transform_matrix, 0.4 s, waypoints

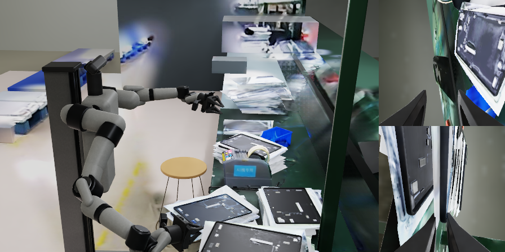R 461 -441 45, 79 58 -20, 16 12 98, 12. L 549 314 222, 75 -61 -25, -20 16 -97, 35. Base. Camera 475 -1673 861, -4 94 -34, 100 4 0
right matrix: -0.597 0.156 0.787 0.461 0.802 0.123 0.584 -0.441 -0.005 0.980 -0.199 0.045; gripper: 0.012
left matrix: -0.636 -0.197 0.746 0.549 -0.772 0.162 -0.615 0.314 0.000 -0.967 -0.255 0.222; gripper: 0.035
base: 0.000 0.000 0.000

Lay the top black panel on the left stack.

right matrix: -0.598 0.046 0.800 0.457 0.802 0.024 0.597 -0.444 0.008 0.999 -0.051 0.072; gripper: 0.000
left matrix: -0.661 -0.174 0.730 0.546 -0.751 0.152 -0.643 0.290 0.001 -0.973 -0.231 0.226
